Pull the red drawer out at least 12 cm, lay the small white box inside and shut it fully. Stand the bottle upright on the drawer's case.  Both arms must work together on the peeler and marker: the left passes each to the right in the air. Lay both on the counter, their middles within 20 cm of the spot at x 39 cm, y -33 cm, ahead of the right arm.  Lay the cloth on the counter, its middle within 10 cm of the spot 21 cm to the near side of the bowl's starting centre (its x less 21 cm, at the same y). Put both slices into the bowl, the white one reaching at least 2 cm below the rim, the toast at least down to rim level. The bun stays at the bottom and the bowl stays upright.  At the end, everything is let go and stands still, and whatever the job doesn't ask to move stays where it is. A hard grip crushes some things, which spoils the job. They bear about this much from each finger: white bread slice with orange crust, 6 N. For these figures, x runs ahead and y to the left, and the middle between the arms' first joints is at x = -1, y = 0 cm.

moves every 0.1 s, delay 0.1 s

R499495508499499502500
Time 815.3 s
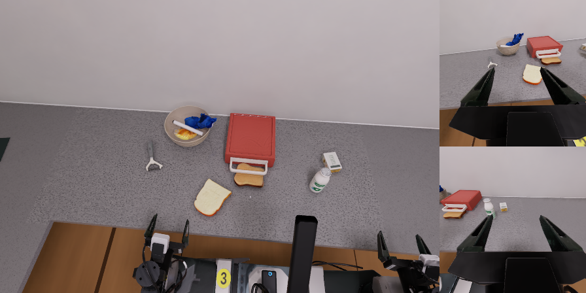C558 R624697301509509599600498492094 L463705315515510598599506485095

R498489516498498503500
R494488529494497504500
R492489538491496504500
R493495548488496504494
R495503534490501503494
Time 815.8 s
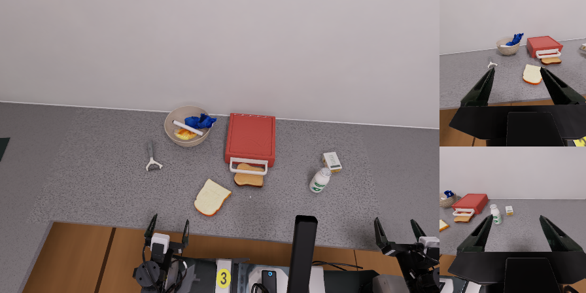C558 R621690311502513599600505497093 L463705315515510598599506485095

R483509538488497503500
R463514543488491502500
R452522552485489501500
R446541548481489497500
R451552540481492495500
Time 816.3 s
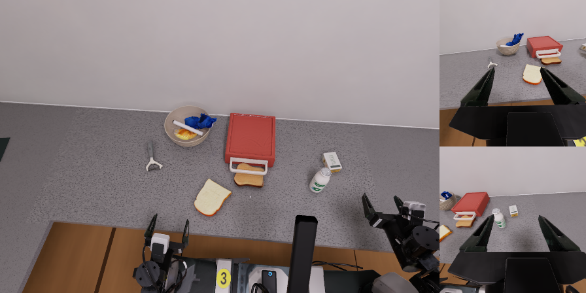C558 R615693329500526596599510498089 L463705315515510598599506485095

R452559531482492493500
R457561524483494492500
R466556517486495492500
R473549513489495493500
R483537511493497494500
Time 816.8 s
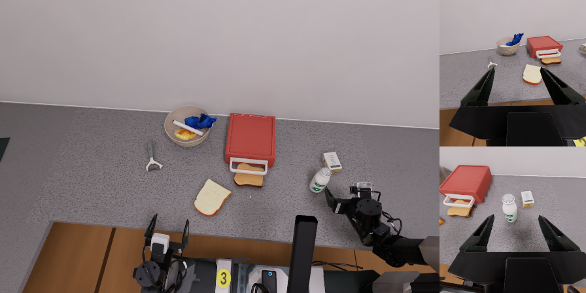C558 R596715343495546588600503504089 L463705315515510598599506485095

R489528510495498496500
R495516506497499498500
R498508502
R499502500
hold
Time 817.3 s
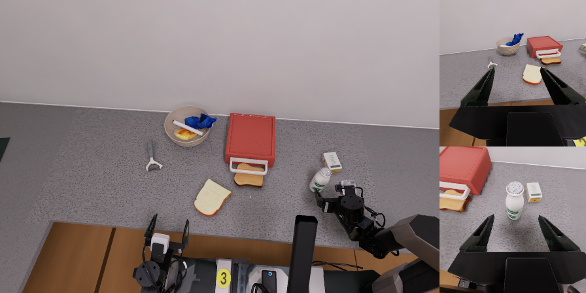C558 R594722345495551586600501505089 L463705315515510598599506485095

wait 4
R499504505
R498507511
R500516519
R500521524
R501524526498501498500
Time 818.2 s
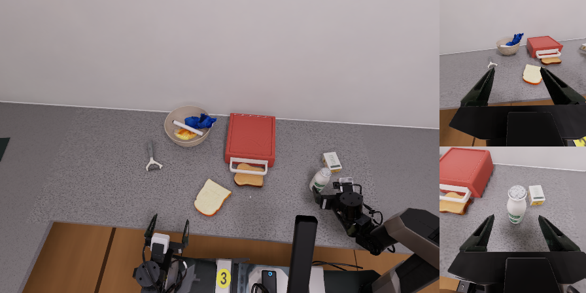C558 R592724350493549587600502507089 L463705315515510598599506485095

R501525524497501498500
R501523521498501499500
R501520519
R501517514
R501514511
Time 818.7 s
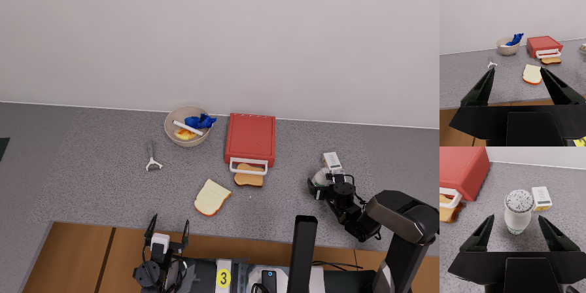C558 R592732361494550587600501506089 L463705315515510598599506485095

R501508506
R501504503
R501501501499501499460
R500501501500501499460
R500500501500500500464
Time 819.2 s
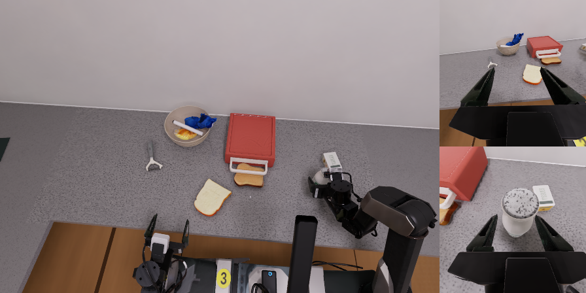C558 R592734362495551586600501506056 L463705315515510598599506485095

R500500500500500500483
R500501500500500500489
R500500500500500500489
R500500500500500500490
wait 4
R499494501
R498487502
R492476507500498500490
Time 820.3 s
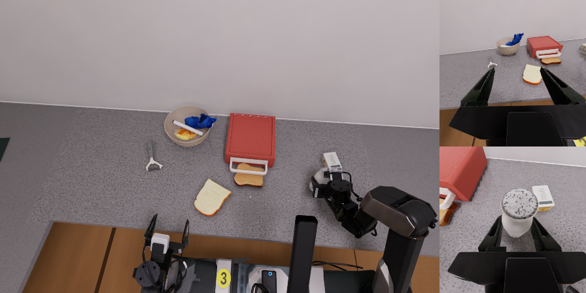C558 R592734362495552585600500506051 L463705315515510598599506485095

R487465513502497501490
R476452524505496503490
R469445531506494503490
R460446537505492503490
R456450539504492503490
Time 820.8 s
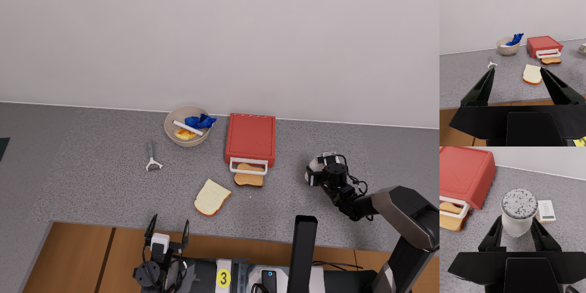C558 R582720372490555583599499513051 L463705315515510598599506485095

R451457540504491503490
R448467539503490502490
R445479538502490501490
R442488537502489501490
R441499535501489501490
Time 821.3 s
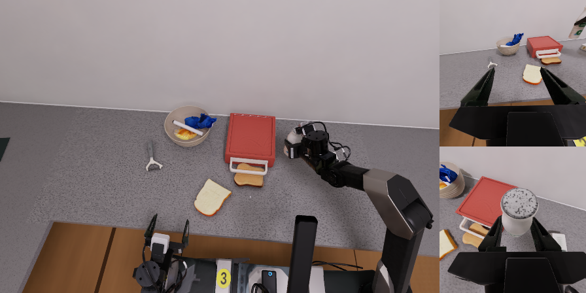C558 R559705391475552582596500529051 L463705315515510598599506485095

R441507532501490501490
R449516526501491500490
R455522521500492500490
R469524515500495500490
R478520510501497501490
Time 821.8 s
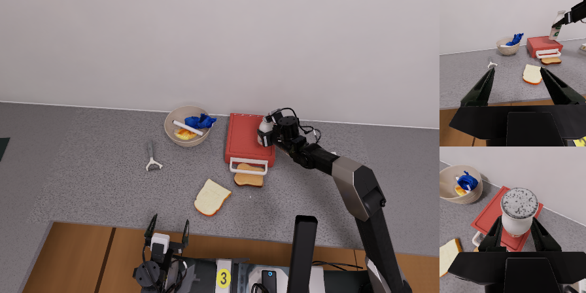C558 R539710402465552578591500541051 L463705315515510598599506485095

R488513505
R494504503
R497503500
R498500499
R498499499500500500532
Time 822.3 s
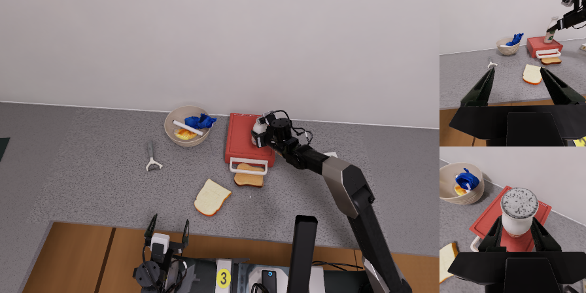C558 R535715404463550578590501543051 L463705315515510598599506485095

R498499499500500500532
R498499499500499500522
R499500499500499500505
hold
hold
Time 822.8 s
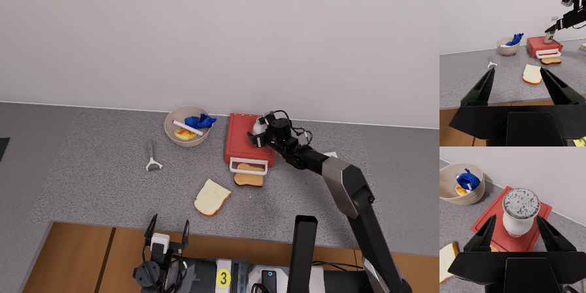C558 R535714404462550578590501543081 L463705315515510598599506485095

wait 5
R502496496 L499490503497499500500
R504492491 L498481506494498500500
R509483485 L496467513490497501493
R513474481501500503500 L495460517487496501493
R523470477503497506500 L494454527484495500490
R532470474504495508500 L492451535483494500493
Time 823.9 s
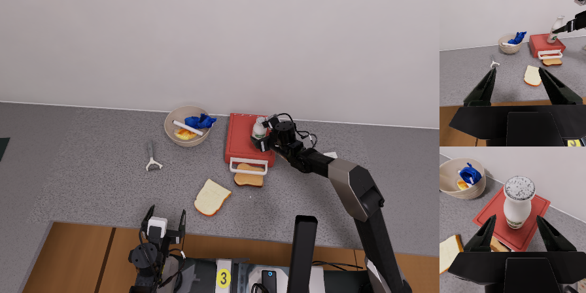C558 R538712396458551575588503547081 L460691322508527596599505490086

R546474473505493511491 L493457545481495500489
R555476474507490514491 L490463551481494499492
R564481472509488514487 L481475558481490499490
R567485471511487514491 L484484562481493499493
R567488469513485513486 L482497563480493499490
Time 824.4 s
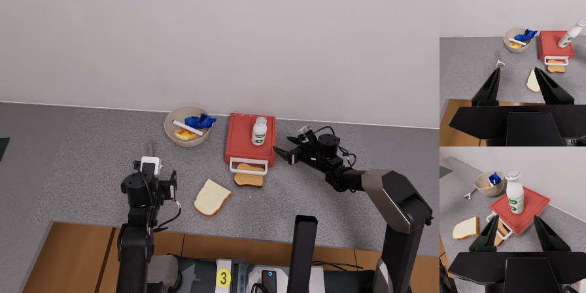C558 R556705381433533566573515566068 L457675343501553585600502497071

R566492468515483511490 L480506563481493498493
R561496471514485507494 L478519560481493498491
R555500476513488504500 L477527557481494498494
R542502483510491503500 L476536551480494498493
R533505489507494501500 L476541548481494498495
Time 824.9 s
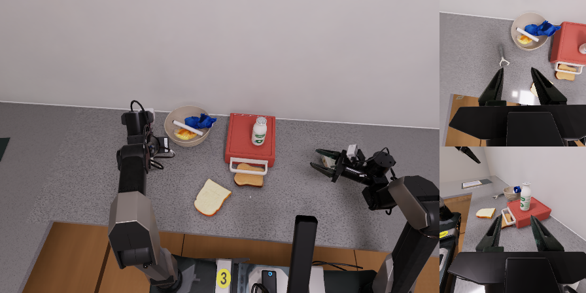C558 R581700363410505542543503590056 L447683373495580560600500507056

R519506496503498500500 L475548541481494497500
R510504502 L475553536482494497500
R503502502 L476557529482494497500
R502501501 L477560524482494497500
L478562518483494497500
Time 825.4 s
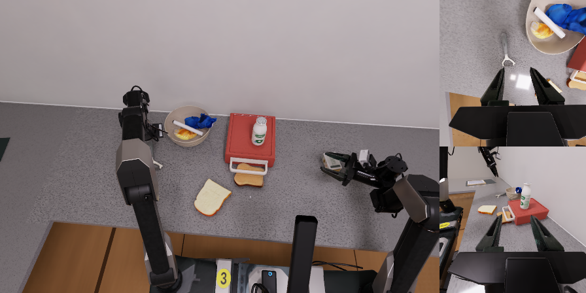C558 R586701362409504541541500591056 L436708389495595532599499517054

L478564514484495497500
L482557508486496498500
L485551505488496498500
L490538502492497499500
L493527502495498499500
